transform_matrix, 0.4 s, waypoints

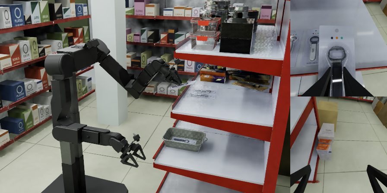R 604 -273 -215, 84 -10 -54, -2 -99 15, 99. L 692 138 95, 80 -6 -59, -7 -100 1, 21. Base. Camera 1096 -1515 625, -33 88 -34, 94 35 0
right matrix: 0.545 -0.017 0.839 0.604 0.116 -0.989 -0.096 -0.273 0.831 0.149 -0.536 -0.215; gripper: 0.099
left matrix: 0.591 -0.069 0.803 0.692 -0.031 -0.998 -0.062 0.138 0.806 0.012 -0.592 0.095; gripper: 0.021
base: 0.000 0.000 0.000

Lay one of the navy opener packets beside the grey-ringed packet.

left matrix: 0.782 -0.009 0.624 0.791 0.002 -1.000 -0.017 0.135 0.624 0.015 -0.781 0.071; gripper: 0.009
